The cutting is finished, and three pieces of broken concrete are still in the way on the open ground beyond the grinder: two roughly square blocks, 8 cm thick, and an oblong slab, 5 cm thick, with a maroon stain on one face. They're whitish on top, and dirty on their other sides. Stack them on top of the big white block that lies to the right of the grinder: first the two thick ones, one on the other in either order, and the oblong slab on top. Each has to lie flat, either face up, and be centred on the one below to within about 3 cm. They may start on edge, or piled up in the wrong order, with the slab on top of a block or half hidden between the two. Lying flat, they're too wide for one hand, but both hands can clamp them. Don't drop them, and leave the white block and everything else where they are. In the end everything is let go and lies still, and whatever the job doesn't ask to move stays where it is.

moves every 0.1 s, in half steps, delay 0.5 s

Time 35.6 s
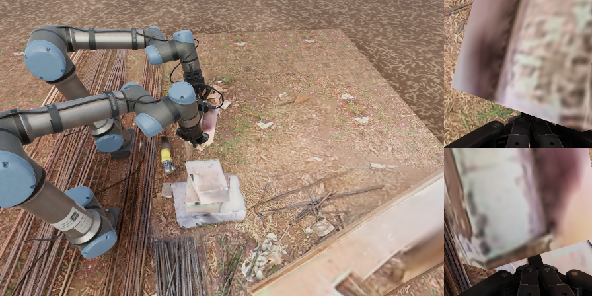C547 R476692429511597523596495472000 L479692486526594478404522483000

R522448413500500460500 L518448401496502462500
R517470431501498468500 L514470417497502468500
R515486441499498472500 L511488427497502474500
R510518460499498480500 L508520446497502480500
R509536470501500484500 L506538458497502486500
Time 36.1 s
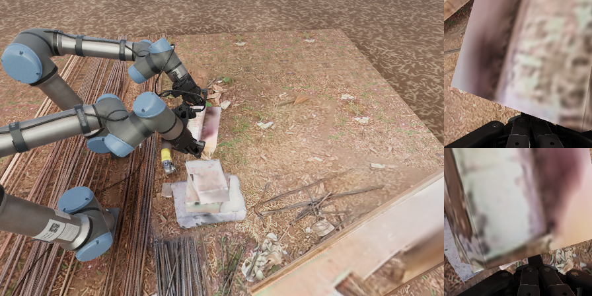C547 R482680404544588520588462473000 L485680462557579475418554482000

R503570486502500492500 L501572474498502492500
R502586496 L499588482
R500598504 L498598490
R500592506 L500592492
R500576506 L498576492
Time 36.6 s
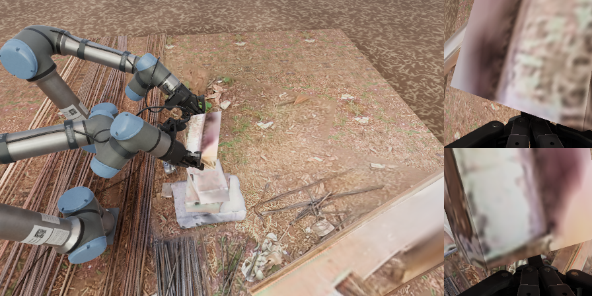C547 R485680391560577519579445474000 L488680449571566475429568481000

R500562506 L498562492
R500538506 L500536492
R500524506 L500524492
R500506506 L500506492
R500500506 L498502492
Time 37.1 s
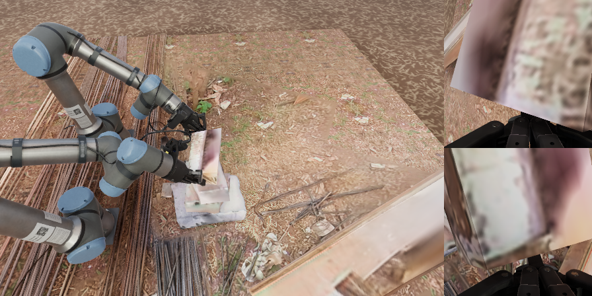C547 R485701390561577519578444473000 L488701448571565475430569481000

R500494506 L498494492
R500494506 L498494492
R500494506 L498494492
R500496506 L498494492
R500496504 L498494492
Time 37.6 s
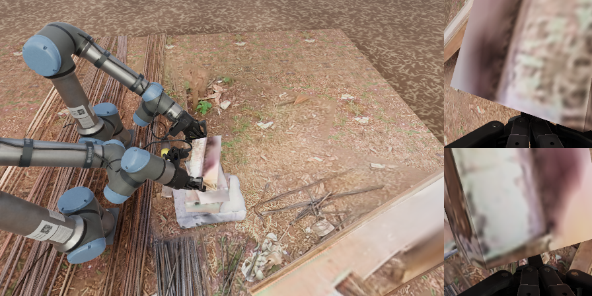C547 R485707390561577519578444473000 L488707448571565475430569481000

R500494504 L498494492
R500494506 L498494492
R500494506 L500494492
R500494506 L500494492
R500494506 L500494492
R500494506 L500494492
R500504504 L500502492
R500514504 L500512492
R500520504 L498520492
R500520504 L498520492
R500518504 L498518492
R500516504 L500516492
R500514504 L500512494
R502512504 L500510494
R502508502 L500506494
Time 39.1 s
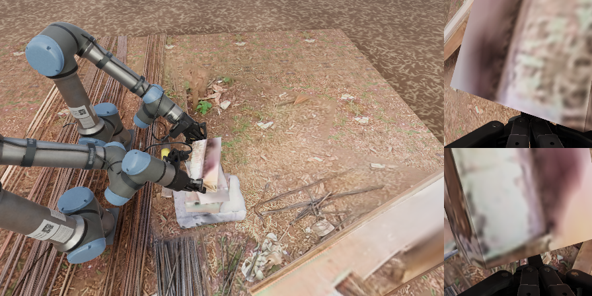C547 R485711390562577519578444473000 L488711448571565475430569481000

R500504502 L500504494
R500502500 L500502496
R498502500 L500502498
R500500498500500500500 L500500500502500498500
R500502494 L500500504
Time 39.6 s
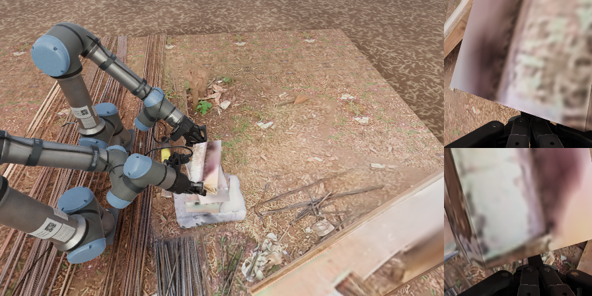C547 R486715390561577519578444473000 L488715448571565475430569481000

R499502486 L501500512
R499500480 L501500518
R499498486 L501498512
R500498494 L500498504
hold
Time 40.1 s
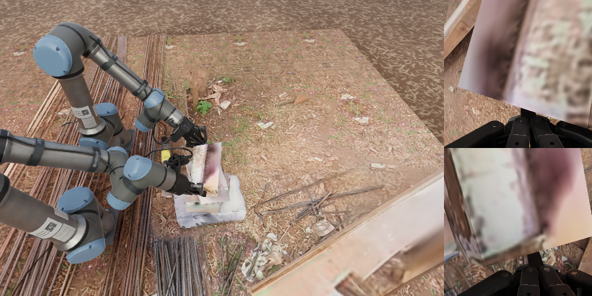C547 R485716390561577519578444473000 L488715448572565475431570482000

hold
hold
hold
hold
R499472474500502500540 L501470522500500500540
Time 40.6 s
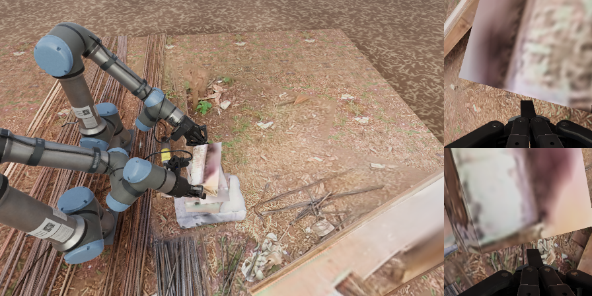C547 R485716388561577519578444473000 L488716450572565475431570482000

R498444450500502500540 L502442548500498500540
R497408440500502500540 L503406560500498500540
R498398452500500500540 L502396550500500500540
R499408468500500500540 L503404532500500500540
R499428478500500500540 L503426522500500500540
R500464492500500500534 L502462510500500500537
R500484496500500498521 L500484506500500498524
R498502500500498500508 L500500500500500500512
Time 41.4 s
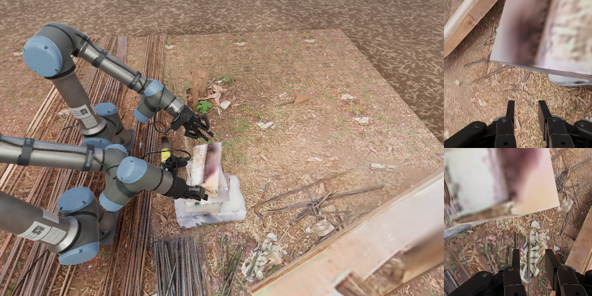C547 R485702379561577518578444473040 L489702458571565475430569481038

hold
hold
hold
hold
hold
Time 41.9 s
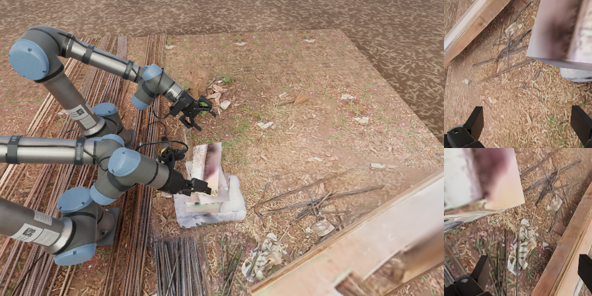C547 R485693376562576519578443473088 L489693461572565475431570481088

hold
hold
hold
hold
hold
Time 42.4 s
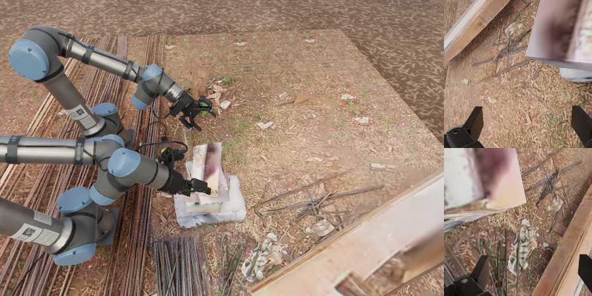C547 R485693376561577519578444473087 L489693461571565475430569481088

hold
hold
hold
hold
hold
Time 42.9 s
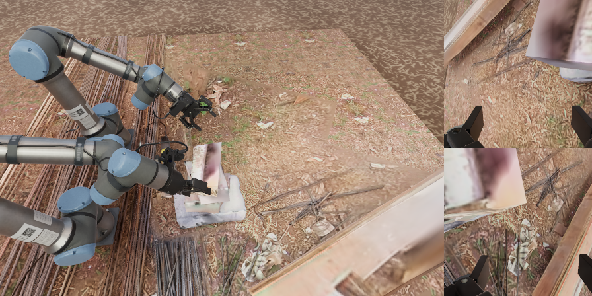C547 R485693376561577519578444473087 L489693461571565475430569481088

done
